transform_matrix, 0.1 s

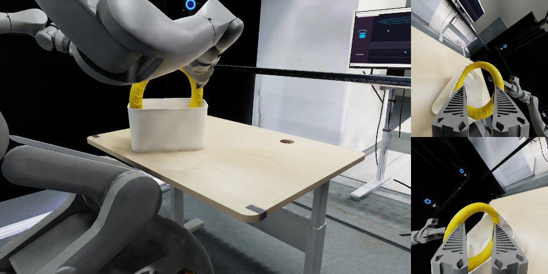R 517 7 245, 48 81 -33, 46 -55 -69, 81. L 457 216 250, 52 -79 -34, -28 -53 80, 83. Camera -164 -785 353, 66 69 -28, 72 -69 0
right matrix: 0.748 0.459 0.479 0.517 -0.180 -0.555 0.812 0.007 0.639 -0.694 -0.332 0.245; gripper: 0.081
left matrix: 0.808 -0.279 0.519 0.457 0.323 -0.527 -0.786 0.216 0.493 0.803 -0.336 0.250; gripper: 0.083

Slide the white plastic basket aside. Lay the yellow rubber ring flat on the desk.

right matrix: 0.704 0.554 0.444 0.530 -0.032 -0.600 0.800 -0.003 0.709 -0.577 -0.404 0.240; gripper: 0.082
left matrix: 0.824 -0.207 0.527 0.447 0.419 -0.404 -0.813 0.219 0.382 0.891 -0.246 0.257; gripper: 0.085
